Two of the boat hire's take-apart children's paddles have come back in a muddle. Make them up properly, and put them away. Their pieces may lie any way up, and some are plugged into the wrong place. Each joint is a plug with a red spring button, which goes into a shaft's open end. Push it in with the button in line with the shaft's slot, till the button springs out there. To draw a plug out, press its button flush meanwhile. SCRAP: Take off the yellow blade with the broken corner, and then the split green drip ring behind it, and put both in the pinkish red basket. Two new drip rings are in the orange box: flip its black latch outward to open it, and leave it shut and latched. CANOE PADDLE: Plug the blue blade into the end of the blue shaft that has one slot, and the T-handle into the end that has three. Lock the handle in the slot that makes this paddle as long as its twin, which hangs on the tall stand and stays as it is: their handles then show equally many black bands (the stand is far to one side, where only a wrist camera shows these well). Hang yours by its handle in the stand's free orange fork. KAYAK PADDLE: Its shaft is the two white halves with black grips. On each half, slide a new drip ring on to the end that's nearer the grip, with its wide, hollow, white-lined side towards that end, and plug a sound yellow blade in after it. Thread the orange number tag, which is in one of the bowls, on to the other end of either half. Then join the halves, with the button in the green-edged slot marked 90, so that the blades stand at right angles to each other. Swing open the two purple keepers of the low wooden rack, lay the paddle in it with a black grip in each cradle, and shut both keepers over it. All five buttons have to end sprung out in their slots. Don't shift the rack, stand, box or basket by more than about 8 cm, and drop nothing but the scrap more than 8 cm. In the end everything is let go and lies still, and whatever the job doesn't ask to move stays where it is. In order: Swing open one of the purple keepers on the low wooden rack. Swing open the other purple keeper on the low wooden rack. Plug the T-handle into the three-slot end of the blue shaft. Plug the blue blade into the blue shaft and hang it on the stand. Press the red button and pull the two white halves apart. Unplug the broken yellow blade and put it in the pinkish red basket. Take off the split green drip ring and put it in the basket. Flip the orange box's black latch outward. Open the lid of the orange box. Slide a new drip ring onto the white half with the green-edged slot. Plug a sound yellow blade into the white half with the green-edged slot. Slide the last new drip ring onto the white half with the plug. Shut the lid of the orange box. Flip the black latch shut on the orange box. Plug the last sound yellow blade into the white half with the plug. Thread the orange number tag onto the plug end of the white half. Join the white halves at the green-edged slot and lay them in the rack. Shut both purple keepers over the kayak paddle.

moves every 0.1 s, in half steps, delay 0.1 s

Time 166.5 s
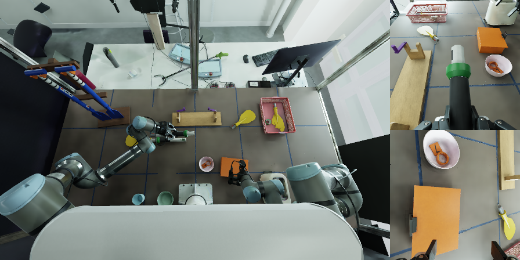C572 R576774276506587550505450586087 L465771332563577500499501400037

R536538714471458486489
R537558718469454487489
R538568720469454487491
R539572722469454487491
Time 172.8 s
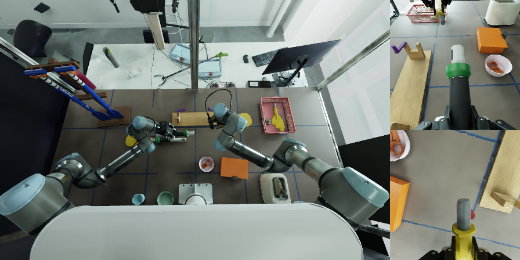C572 R553766345530595506478501598026 L465771332563577500499501400037

R359450413508540484490
R365464430505532487490
R377482453505522491490
R386496471502514495490
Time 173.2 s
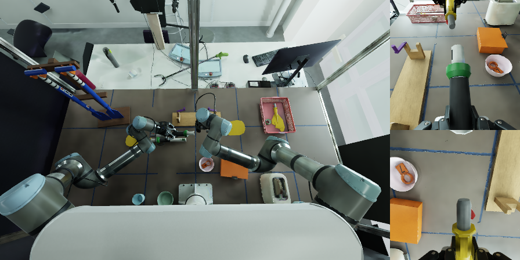C572 R534759334538592503496498600026 L465771332563577500499501400037

R403504484501508497490
R417510493
R436510496
R450508499
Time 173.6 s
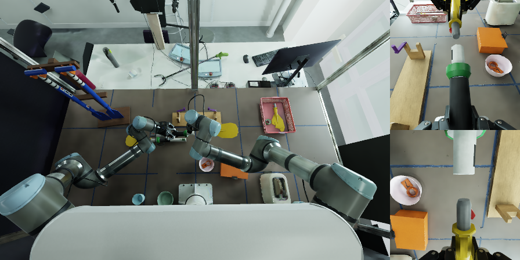C572 R524759332540592502499498600026 L465771332563577500499501400037

R468506500
R481504501
R490504502
R494502502
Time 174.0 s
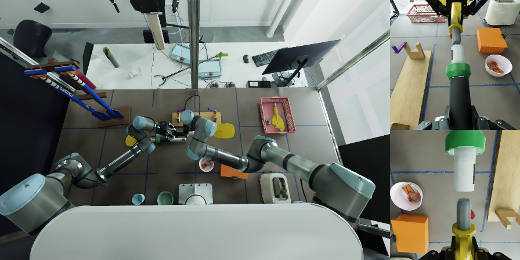C572 R519760331540592502500498600026 L465771332563577500499501400037

hold
hold
hold
hold
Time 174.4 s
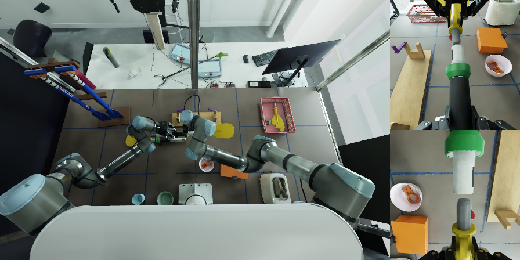C572 R518760332540592502500498600026 L465771332563577500499501400037

hold
R494500496502502495490
R485500491503504490490
R477502490503504490490
R468504491501504493490
R455508495
R445510497
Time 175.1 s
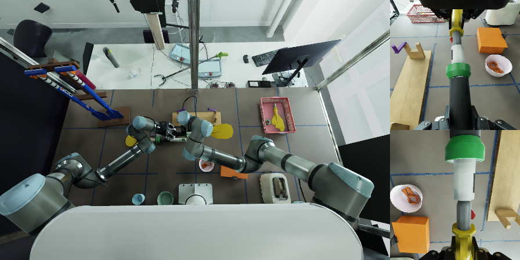C572 R515761331543590502501497600026 L465771332563577500499501400037

R439512499
R437512500
R446510500
R454508499
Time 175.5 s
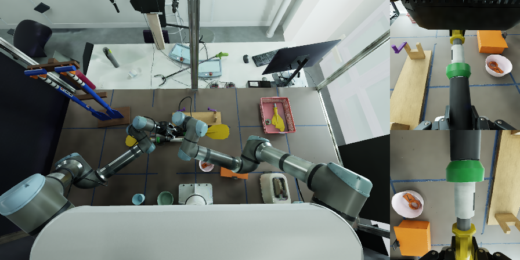C572 R509762331543590502502497600026 L465771332563577500499501400037

R470504500
R482502499
R491502499
R496502500
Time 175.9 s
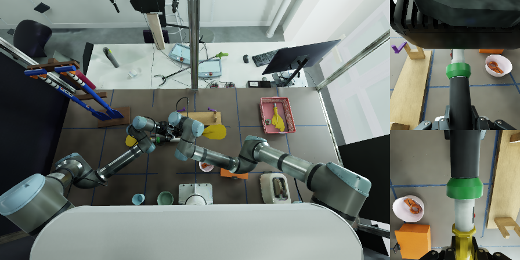C572 R505762331543590502502497600026 L465771332563577500499501400037

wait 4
R504498500
R513496499
R517494499
R521496498
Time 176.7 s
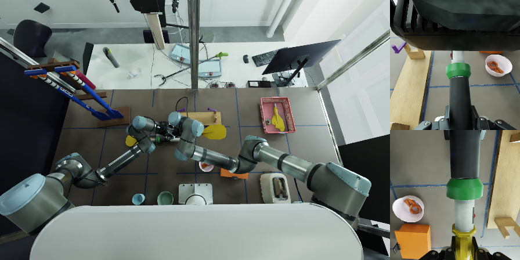C572 R505762331543590502502496600026 L465771332563577500499501400037

R520498501
R518498501
R515500500
R513500501 L498504501
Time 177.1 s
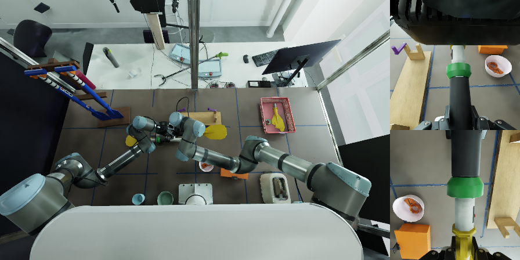C572 R506762330542591503501496600026 L465770331564577500499501400037

R513502501 L496504502
R512502502 L496506502
R512502502 L496506502
R512502502 L496506502
R505502502499500498535 L496506502
R497504503499500498535 L496506502
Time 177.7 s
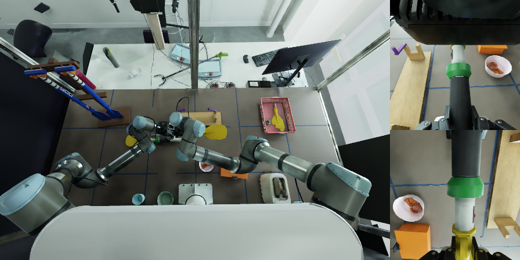C572 R506762330542591503501496600026 L465770332564577500498501400037

R496502502499500498535 L496506502
R494500502499500498535 L496506502
R492472501499500498530 L497504499
R488446498500500500514
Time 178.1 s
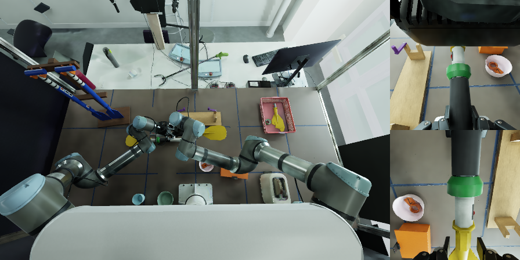C572 R506762331543590502501497600061 L465771332564577500499501400037

R477406503495504509500
R466376507489508520500
R447390518474516543500
R433418525463524563500
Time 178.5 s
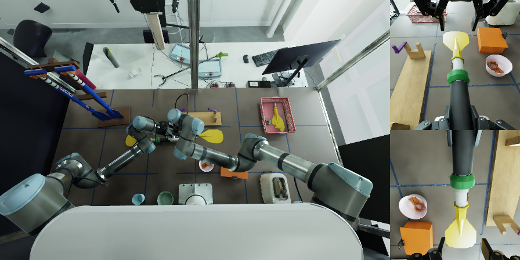C572 R503753331540592500503499600061 L465771332563577500499501400037

R424456536455528579500 L502498499517496499490
R416484543448532588500 L501498502534494499490
R419508544445532592500 L502498504565488499490
R419518544445532594500 L502496506588482499490
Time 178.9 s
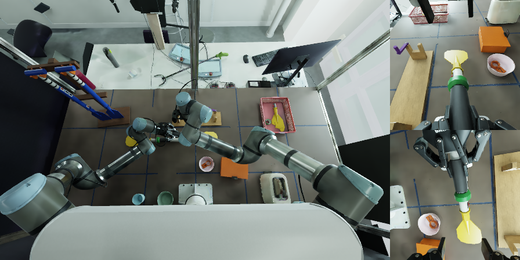C572 R494747334510598480512518598061 L465771332563577506500507400037

R424536531451528581500 L502492506608478499490
R431552515459524569500 L502488506620476498490
R448556500471516546500 L500484504618476497490
R462558487482510529500 L497482503611476498490
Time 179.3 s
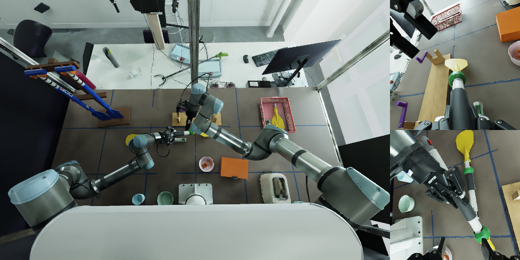C572 R483751338473589462512542590061 L466772333562567541508546412037

R479544487489506515500 L496482500592480497490
R488532486494502507500 L494486500573482498490
R496520491 L493492499549488499490
R500512494 L496496500530492500490
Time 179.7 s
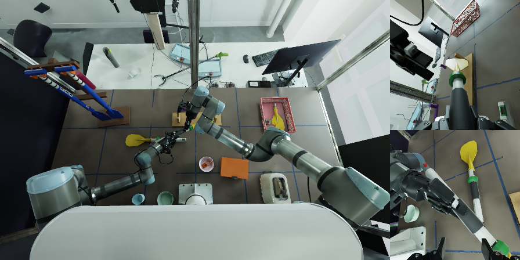C572 R480756337464583458511548587061 L466770333558544569515577438037

R501508497 L497498499515496500490
R501508497 L500498500508498499490
R502506499
R502504499
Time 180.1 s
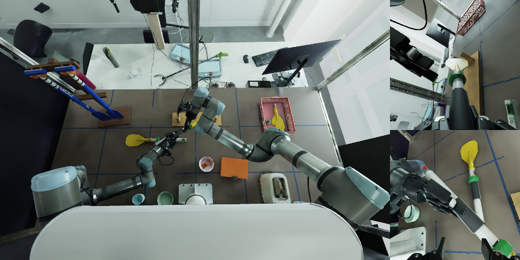C572 R479757336464583458511549587061 L465770333556537574516583447037

hold
hold
hold
hold
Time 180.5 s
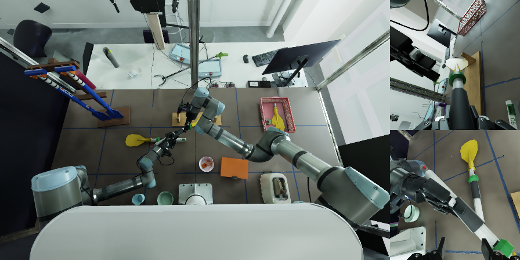C572 R480757336464583458511549587061 L465770333556536574517583447037

hold
R500486500 L500478500502504499490
R500472500 L500456500503510497490
R500456500 L502444499511526491490
R499440503503500503500 L502440499517540484490
R499438503511498506500 L502448499522552480490
R499442503517498510500 L501460497526558479490
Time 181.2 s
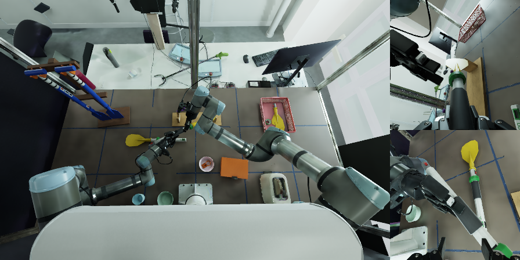C572 R480754336464583458511549587061 L466764333564531570515584448037

R499454503520496511500 L501464497528560478490
R503468503521496513500 L500468496528558478490
R503476503521496513500 L498472496526554479490
R503482503518496512500 L498476496525550481490
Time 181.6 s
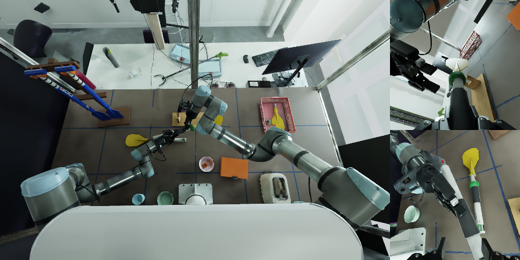C572 R480748336460584464507542590061 L467760332583516553511589455037

R502486504517498510500 L497480497521544483490
R501488502515498509500 L497484497518538486490
R501492502511498506500 L497486497515528489490
R500494500509498505500 L497490499511522491490
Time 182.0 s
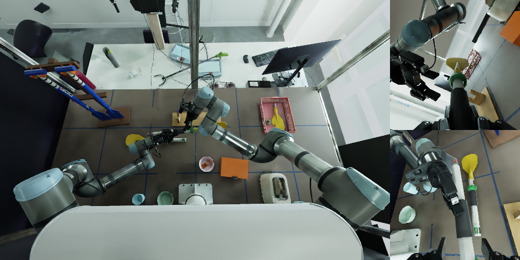C572 R480746336457585469505536593061 L466757332592506538510591461037

R499496498506498504500 L497492499507514495490
L498496501505508496490
hold
hold
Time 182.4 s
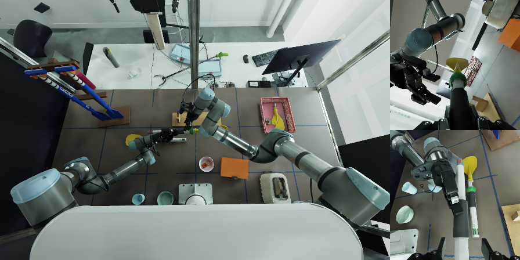C572 R480746336456585471504534594061 L466757332594503533510592463037

hold
hold
hold
hold
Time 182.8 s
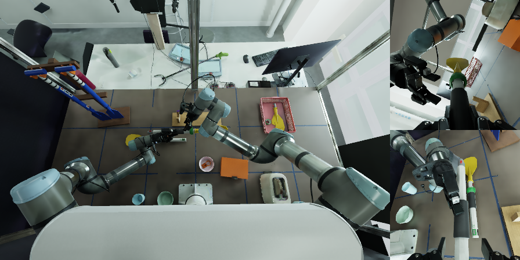C572 R480746336456585471503534594061 L466757332595503532510593463037

hold
R491520493
R479540487497502499500
R471556482
R468568479
R468566479
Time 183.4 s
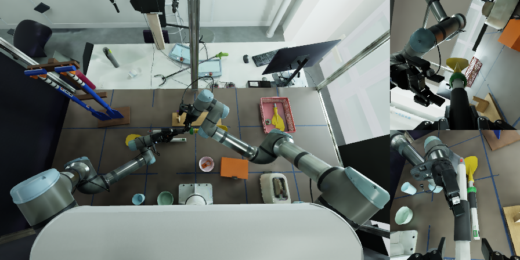C572 R478749335456585471504534594061 L466757332595503532510593463037

R470560480497502499500
R476548484
R482538488
R488526492499500498460
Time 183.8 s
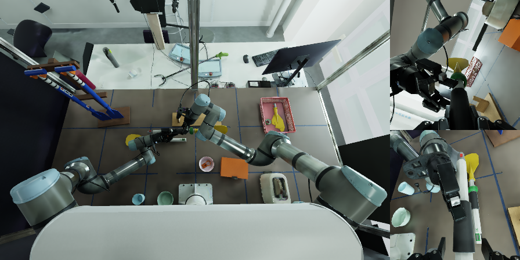C572 R474757332456585470504535593061 L466757332594503533510593463037

R491516495499500498460
R495508498500500500460
R496502500
R496498502500500500460
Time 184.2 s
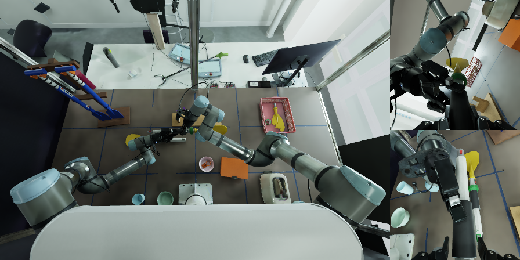C572 R474759331457585470505536593037 L466757332594503533510593463037

R498496501500500500463
R498496501500500500463
R498496501500500500463
hold
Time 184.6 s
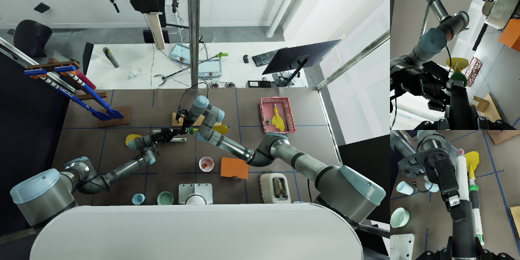C572 R474759332457585470505536593037 L466757332594503533510593463037

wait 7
L502500499500500500520
L499500498500500500520
L501498497500500500520
L502498495500500500520
